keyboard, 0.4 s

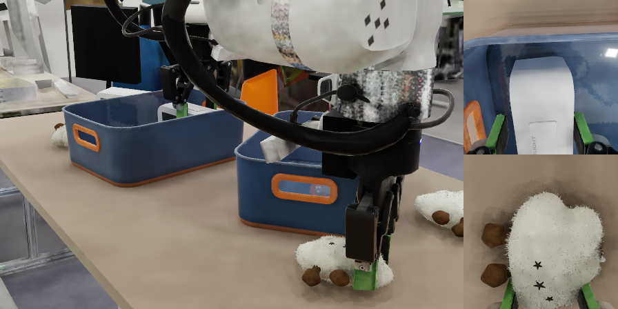R 151 306 574, 1 100 0, 44 0 90, 50. L -60 259 1049, 0 100 0, -74 0 -67, 57. Camera 327, 0 30 95, 100 -1 0

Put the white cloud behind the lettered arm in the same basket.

R> a1 r54 w2 x40 L> r17
